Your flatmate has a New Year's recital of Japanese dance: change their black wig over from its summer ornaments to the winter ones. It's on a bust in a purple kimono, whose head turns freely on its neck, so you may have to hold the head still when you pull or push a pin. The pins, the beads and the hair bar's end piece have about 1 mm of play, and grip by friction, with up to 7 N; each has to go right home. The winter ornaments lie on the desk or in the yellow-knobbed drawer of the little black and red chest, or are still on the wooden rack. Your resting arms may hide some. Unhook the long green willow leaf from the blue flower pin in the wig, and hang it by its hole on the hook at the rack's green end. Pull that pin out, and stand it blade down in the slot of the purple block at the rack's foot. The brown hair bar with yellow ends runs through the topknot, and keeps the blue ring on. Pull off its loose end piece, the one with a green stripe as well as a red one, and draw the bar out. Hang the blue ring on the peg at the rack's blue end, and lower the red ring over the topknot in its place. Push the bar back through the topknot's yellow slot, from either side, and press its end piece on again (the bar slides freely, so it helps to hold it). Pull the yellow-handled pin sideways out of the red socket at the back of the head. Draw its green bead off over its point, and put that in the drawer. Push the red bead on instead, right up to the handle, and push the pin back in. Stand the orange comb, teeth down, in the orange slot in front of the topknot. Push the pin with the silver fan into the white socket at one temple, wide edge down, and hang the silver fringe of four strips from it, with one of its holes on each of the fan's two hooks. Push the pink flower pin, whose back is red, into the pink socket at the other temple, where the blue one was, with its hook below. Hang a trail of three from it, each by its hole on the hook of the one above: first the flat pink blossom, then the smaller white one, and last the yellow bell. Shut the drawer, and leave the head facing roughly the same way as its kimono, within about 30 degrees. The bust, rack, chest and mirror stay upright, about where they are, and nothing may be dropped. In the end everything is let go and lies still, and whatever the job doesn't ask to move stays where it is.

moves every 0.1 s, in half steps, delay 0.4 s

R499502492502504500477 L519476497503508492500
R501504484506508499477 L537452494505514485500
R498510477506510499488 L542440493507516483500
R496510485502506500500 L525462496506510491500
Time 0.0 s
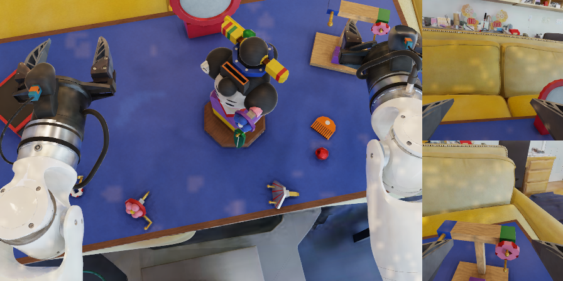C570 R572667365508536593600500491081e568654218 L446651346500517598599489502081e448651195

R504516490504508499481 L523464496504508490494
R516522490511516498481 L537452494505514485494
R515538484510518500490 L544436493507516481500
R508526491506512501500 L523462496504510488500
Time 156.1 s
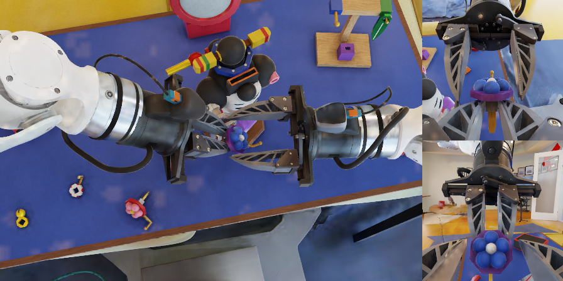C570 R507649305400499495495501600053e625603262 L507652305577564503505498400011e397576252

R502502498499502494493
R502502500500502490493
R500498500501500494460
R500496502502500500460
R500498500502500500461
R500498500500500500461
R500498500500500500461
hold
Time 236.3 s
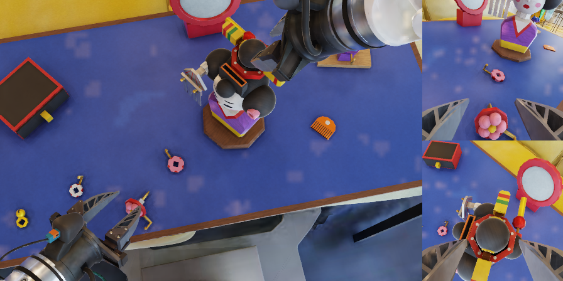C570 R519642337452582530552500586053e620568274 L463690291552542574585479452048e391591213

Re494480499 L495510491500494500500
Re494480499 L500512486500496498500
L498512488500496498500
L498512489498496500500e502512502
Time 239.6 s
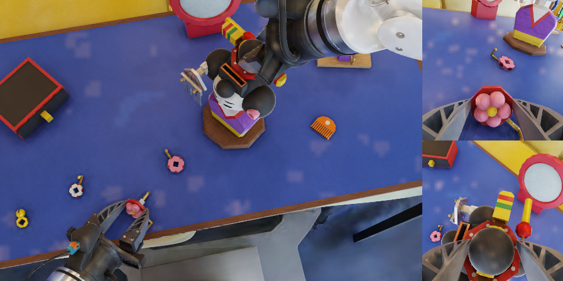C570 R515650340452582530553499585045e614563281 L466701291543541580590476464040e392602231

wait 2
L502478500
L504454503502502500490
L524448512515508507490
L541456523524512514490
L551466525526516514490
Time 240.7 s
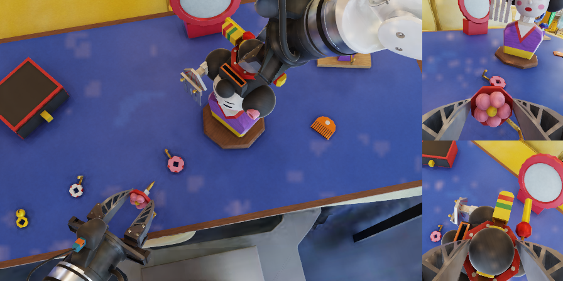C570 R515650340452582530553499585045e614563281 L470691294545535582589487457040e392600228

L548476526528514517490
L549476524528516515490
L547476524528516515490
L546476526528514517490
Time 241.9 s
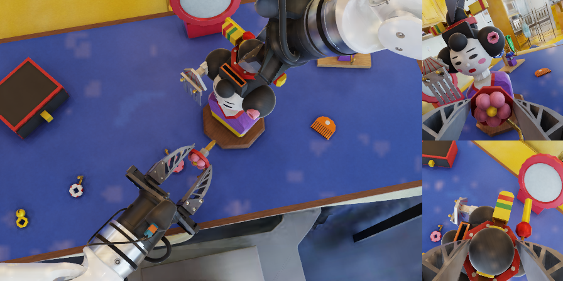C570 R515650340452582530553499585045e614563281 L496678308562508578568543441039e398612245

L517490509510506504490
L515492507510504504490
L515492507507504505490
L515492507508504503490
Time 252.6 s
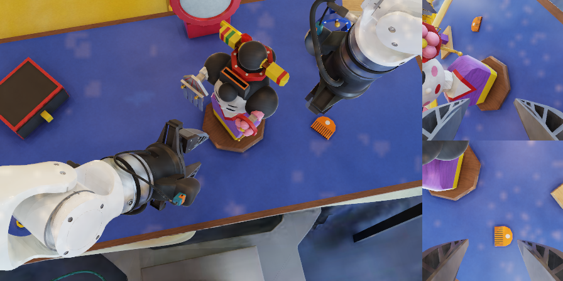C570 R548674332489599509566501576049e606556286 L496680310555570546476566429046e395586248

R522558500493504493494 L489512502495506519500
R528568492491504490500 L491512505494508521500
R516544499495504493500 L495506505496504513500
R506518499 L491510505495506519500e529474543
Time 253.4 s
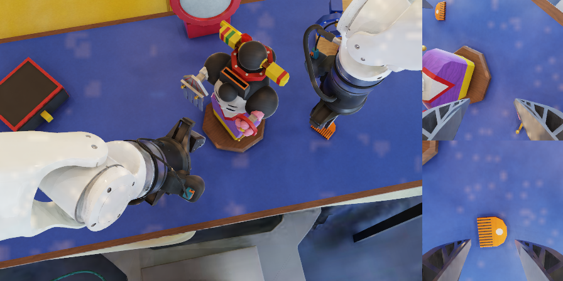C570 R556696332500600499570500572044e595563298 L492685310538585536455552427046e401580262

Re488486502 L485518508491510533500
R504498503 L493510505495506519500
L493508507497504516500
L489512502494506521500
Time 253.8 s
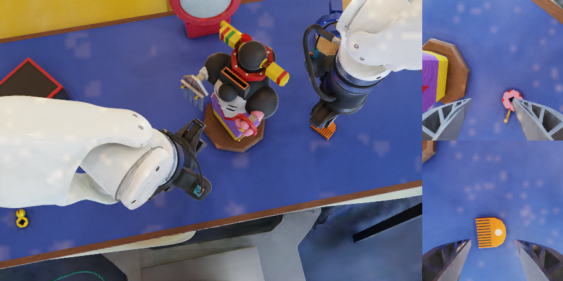C570 R556696332500600499570500572044e594563298 L489690310518594527439533428042e412574274

L491512505494508521500e560482532
L495506505498504512500e538486518
L491506503498502512500
L490510500495504517500
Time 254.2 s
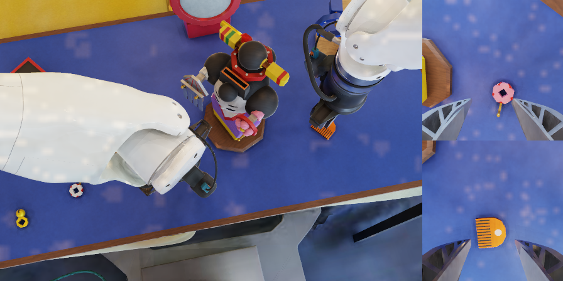C570 R556696332500600499570500572044e593562299 L486693310503597522431518430042e423572282

L491512503495506519500
L491512503495504515500
Re492492501 L496506499497502508500
Re492492501
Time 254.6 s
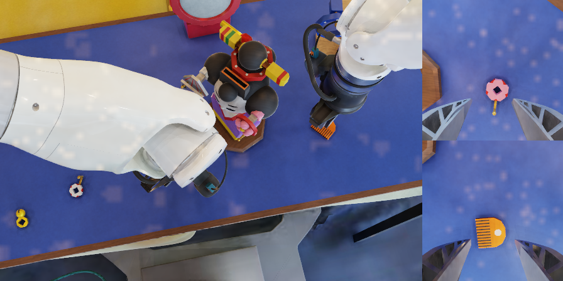C570 R556696332500600500570500572044e593562299 L485694310493598519427508432042e432570287

hold
hold
hold
R500516498500492498500 L500514502500504500500
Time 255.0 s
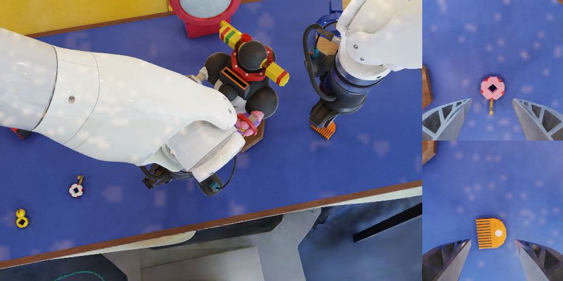C570 R556696332500600500570500572044e592562299 L484696311485597517425500434042e438570290

R501530496500486498500 L498524502500508500500
R499532492498488498500 L496524499500506500500
R501526496498494498500 L498520502
R498520498 L500518502
R498518500 L500514502
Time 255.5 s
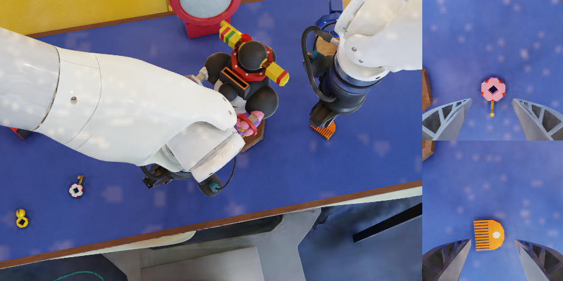C570 R556698333501600500567499574044e591562300 L484697311485597517424500435042e439570290

R498514500 L500510502500502500500
R500512500 L499510504
R498510500 L497514504
R498510500 L498516502
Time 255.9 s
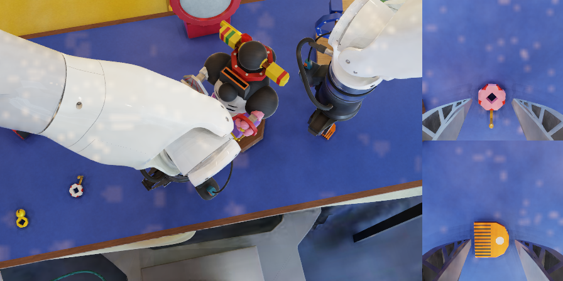C570 R556703332502600500564499577044e589565302 L483701311486597518423500437042e439573291

R498508500 L500510500
L502504502500500498460
L502502502500500498460
L500500500500500500471
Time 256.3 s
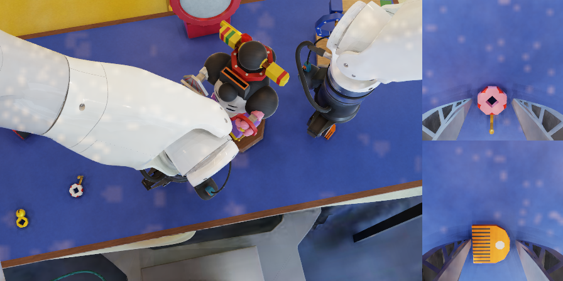C570 R556705332502600500564499577044e588567303 L483704312486597518422500437042e440574291

L498500500500500500471
L498500500500500500471
hold
L500500500
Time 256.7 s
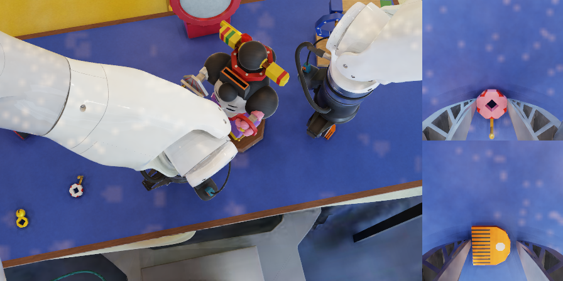C570 R556705332502600499564499577044e588567303 L483705312486597518422500437029e440575291

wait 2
R498502500500498500460 L500490500
R498502500500498500460 L500480500
R500502500500500500463 L502478502
R500502500500500500463 L502486500
R500502500500500500463 L502488500
L502486500
L504484501
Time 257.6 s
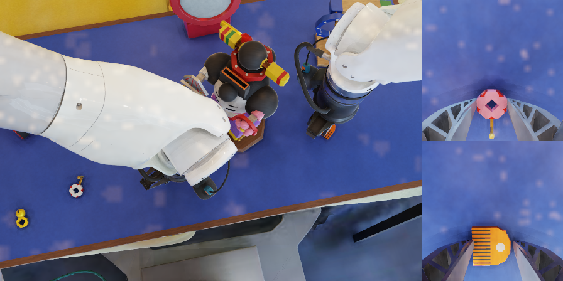C570 R556705332502600499564499577037e588567303 L482702312486597518422500437030e439574291

L504484501
L502484500
L502490500
L502496500
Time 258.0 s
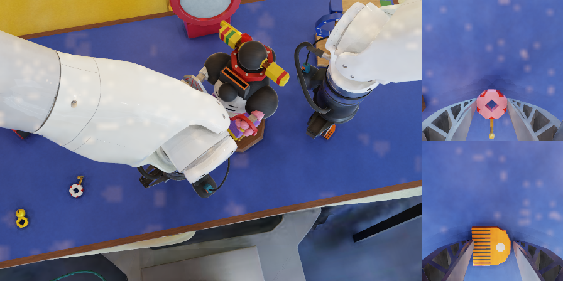C570 R556705332502600499564499577037e588567303 L482700312486597518422500437030e439572290

hold
hold
R498476498502498502490 L510494500498492486490
R496450497 L516488499499484471490
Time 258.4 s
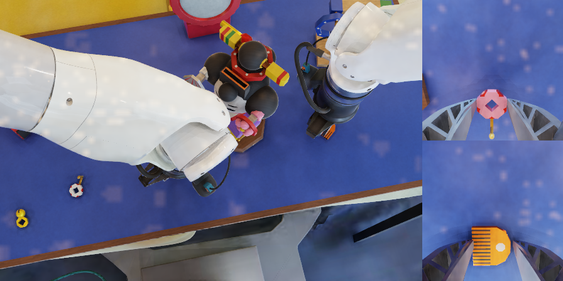C570 R556705332502600499564499577037e588567303 L482698312486597518422500437030e437570289

R484440489508488511490 L516486501499480467490
R469446477515478521490 L517488497498480465490
R468452462514476523490 L519488497498480465490
R465456464514476523490e568488442 L517488497497480467490
R465458466514476525490e567496440 L519486497499480467490
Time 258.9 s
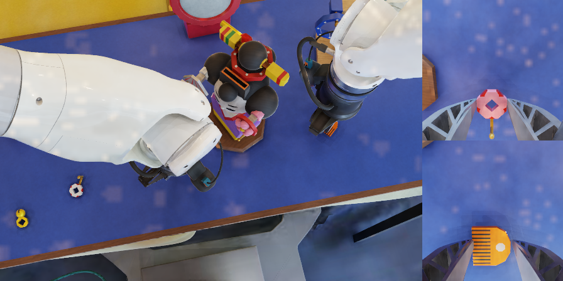C570 R555699332500600502562499579037e591563300 L484696312498599517428510432030e429571286

R461456465514476525490 L516486499500480465490
R465456468514476523490 L517488497498480465490e455514454
R465458468514476525490 L514488498497478467490e460514457
R467458468514476525490 L512488498497480469490
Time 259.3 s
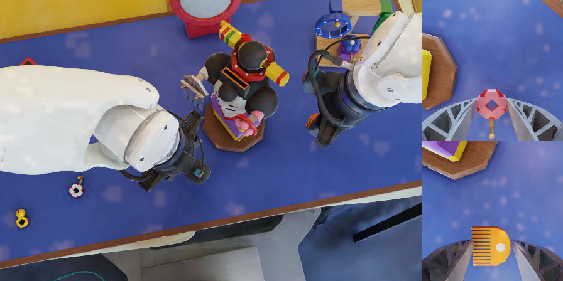C570 R548690327482598512547498588037e604558289 L488694312520597517443525422030e415575277

R467458468514476523490 L515488496497480467490
R466458472514478523490e535510445 L514488498499480467490
R465458476514478523490e529508450 L514488498499480467490
R465456480516476523490 L514488498497480467490
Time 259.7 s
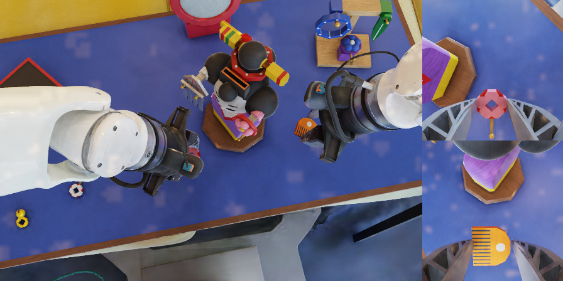C570 R541681321462591518531494595037e614558277 L491691312541589520463536414030e405579267

R466458482516476523490 L514488498498480465490
R466460484514476523490 L514488502497480467490
R465460488514476523490 L512488500497480467490
R466460494514478523490 L512486502499480467490
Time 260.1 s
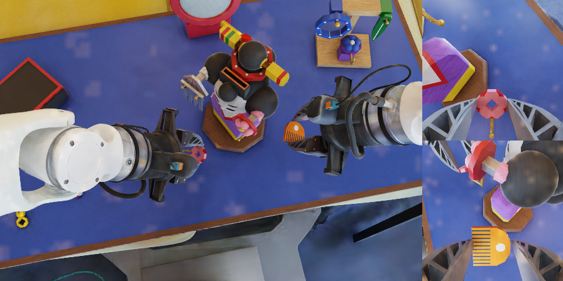C570 R533672316444580520515486598037e620559266 L495688311558577526486542410030e398584257

R466460496514478523490 L510490500497478467490
R464458500516476523490 L510490500497478467490
R463458502516476523490 L510492500497480469490
R463460504516476523490e508538511 L510492500497480469490e503522505
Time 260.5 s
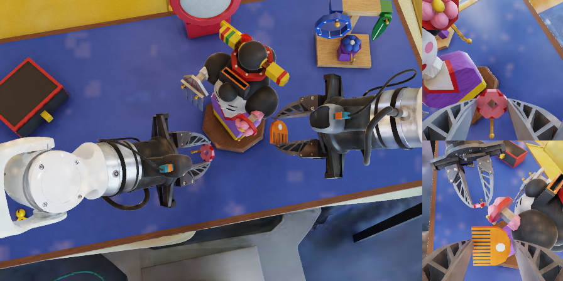C570 R525663313427566517501476597037e623560262 L498684311571561535509541409030e395590250

R463460506517476521490e503538519 L512490500497480467490
R463460506515476521490 L515492496497482467490
R463458506516478523490 L512494498497482469490
R465464504517478521490 L512492500497482469490
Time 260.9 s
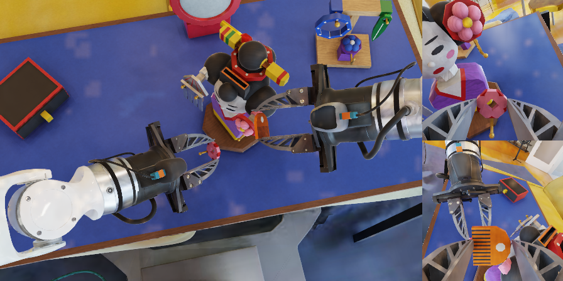C570 R517653312414551509489464593037e625567262 L501681312578543546533535412030e395595247

R467470503513478518490 L512492500499482471490
R477480502508486511490 L510496500499488482490
R483484503507490509490 L509496497498492486490
R484482501508488511490 L506492501499492484490
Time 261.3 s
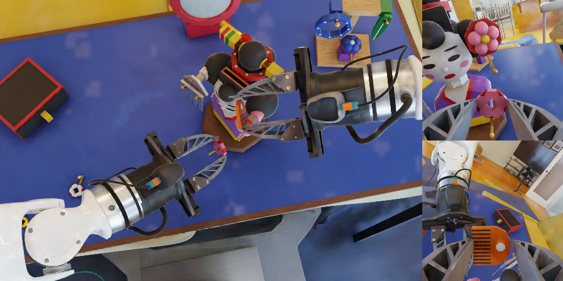C570 R509644313406534499481450584037e624572269 L504679312579524557552523418030e396601249

R484486501507490509490e493518517 L508496499498492486490
R488490500505492507490e498520510 L506498501500494490490
R490488500505492507490 L506496501501496492490
R491492503503494505490 L504496503501496492490
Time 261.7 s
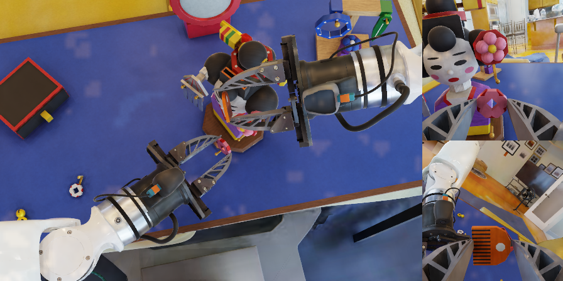C570 R504639314404525491477442578037e619571277 L505677312576513564562514423030e398607250

R494496501 L508494501499490484490
Re507516493 L510492500498486477490
Re510518489 L513494496499488480490
L506498501500494490490
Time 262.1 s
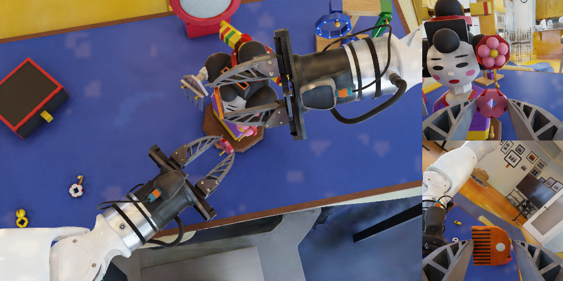C570 R502636314403520486476438575037e618573280 L506676312574507567566509426030e400611251

hold
hold
hold
hold
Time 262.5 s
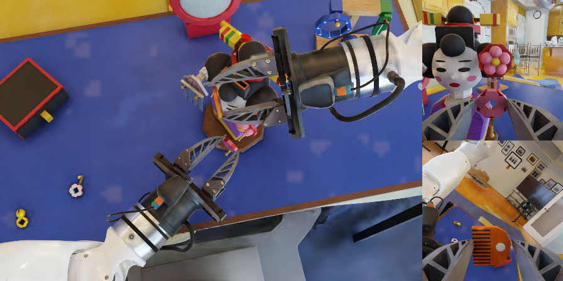C570 R501636314403520485476438574037e618575279 L508675312569498573573499431030e403617251

hold
hold
hold
hold
L506498501497498504490
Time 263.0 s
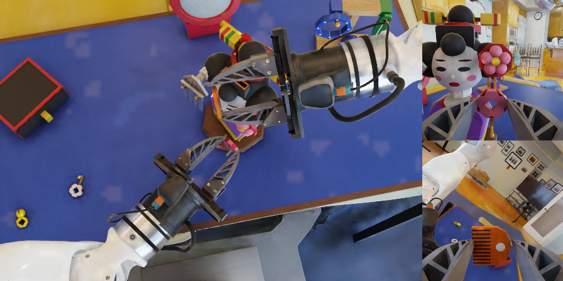C570 R501636314403520485476438574037e618575279 L508675312568498573573498431030e403618251

L512498504495496505490
L513496504495496505490
L508498503
L502496500
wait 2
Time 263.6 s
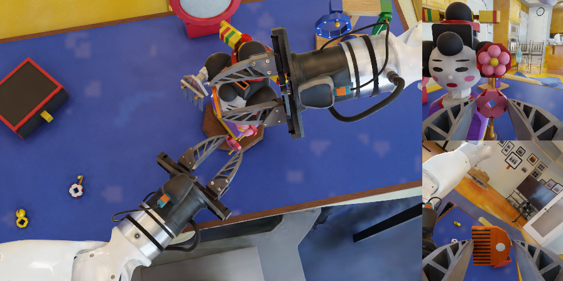C570 R501636314403520485476438574037e618575279 L509675312567502574574499433030e403617251

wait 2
L503502505497498504490
L507502509497496506490
L511496510
L513496510
L510498512
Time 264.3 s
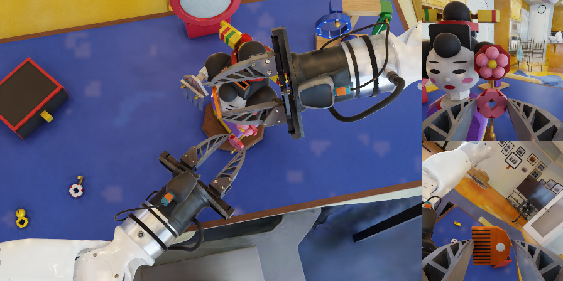C570 R501636314403520485476438574037e618575279 L510675313567503574574499433030e403617252

L509502510
L505504507
L502508502
L500506500
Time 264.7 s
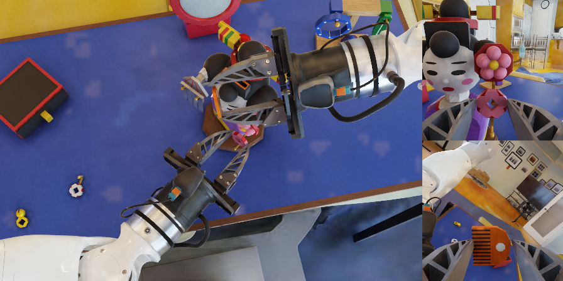C570 R501636314403520485476438574037e618575279 L512674315566505575575500434030e404617253

hold
hold
hold
L502502500500500500514
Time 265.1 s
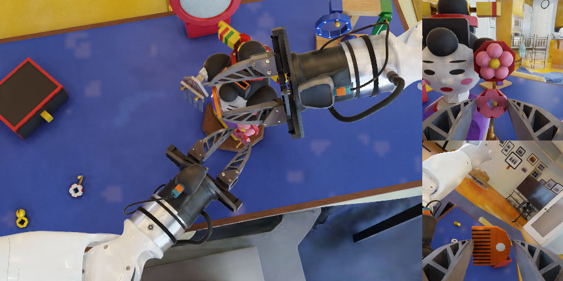C570 R501636314403520485476438574037e618575279 L512675316566505575575500434030e405618254

L500500500500500500510
L500500500500500500508
hold
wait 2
L491498490
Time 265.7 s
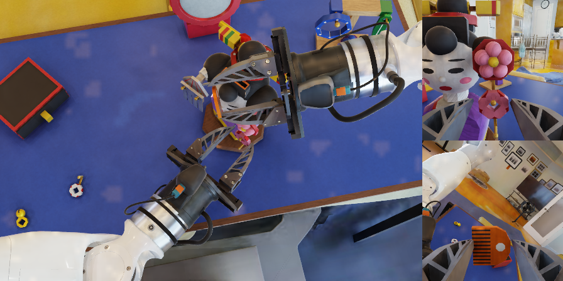C570 R501636314403520485476438574037e618575279 L513676316566505575575500434039e405618254

L483498481
L473490467494504497500
L466480460489508494500
L467460468481514491500
L473444477473518490500
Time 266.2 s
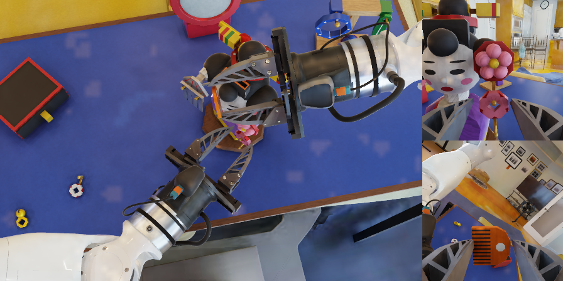C570 R501636314403520485476438574037e618575279 L511675315566505575575500434039e404617253

L480446487479514490500
L486460488485512491500
L488470488487512494500
L487468492487510494500
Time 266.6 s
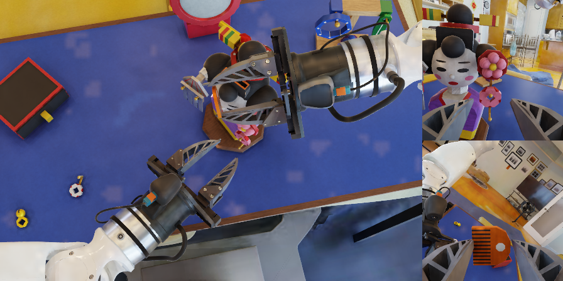C570 R501636314403520485476438574037e618575279 L505670308572510569569488429039e397607246

L482456487481514491505
L477442482476518488505
L474436486474518488500
L476434486474520486500
